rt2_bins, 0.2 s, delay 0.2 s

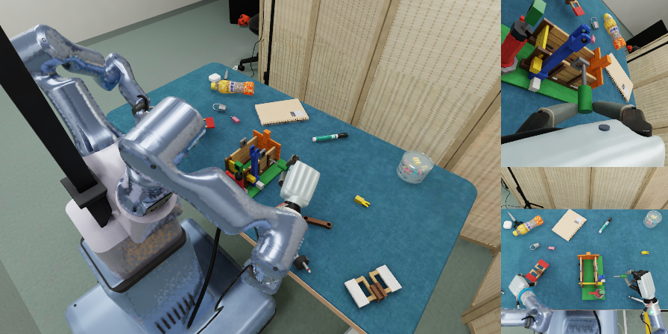R 345 -213 171, 42 79 -45, 72 1 70, 15, tips -6 77 132, -4 117 138, -12 86 85, -30 85 81, -49 91 78. L 338 298 49, 36 -21 -91, 44 90 -4, 64, tips -8 53 136, -7 137 144, 5 86 86, 23 87 81, 41 93 79. Camera -130 -521 780, 49 47 -73, 68 -73 0

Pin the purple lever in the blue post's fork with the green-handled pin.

0 128 128 128 128 128 128 255 128 128 128 128 128 128 128 128 128 128 128 128 128 128 128 136 112 127 127 128 130 207 128 128 128 128 128 128 128 128 128 128 128 128 128 128 128
